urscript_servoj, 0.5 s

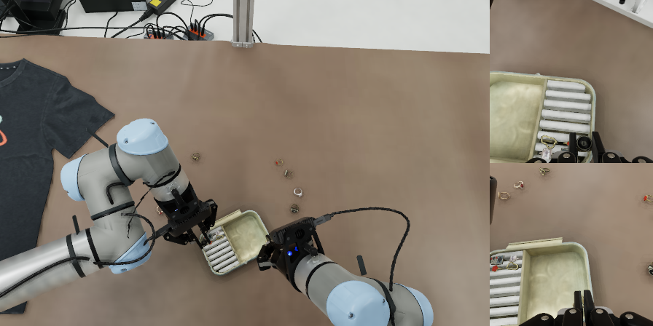R joints 14 -72 105 -53 71 55, 356 -104 86, 49 32 -81, 43 -90 -10, 6. L joints -34 -130 -79 -113 -142 72, 352 52 66, -43 -33 -84, -59 81 -2, 18. Camera 211 -28 844, 40 -1 -92, 3 -100 3
servoj([0.2459, -1.2515, 1.8360, -0.9281, 1.2460, 0.9529]) # right
rq_move(238) # right
servoj([-0.6017, -2.2750, -1.3777, -1.9658, -2.4748, 1.2594]) # left
rq_move(203) # left

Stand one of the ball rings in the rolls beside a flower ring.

servoj([0.1979, -1.2518, 1.8047, -0.8549, 1.1236, 0.8875]) # right
rq_move(254) # right
servoj([-0.6364, -2.3482, -1.1861, -2.0528, -2.7016, 1.2916]) # left
rq_move(254) # left
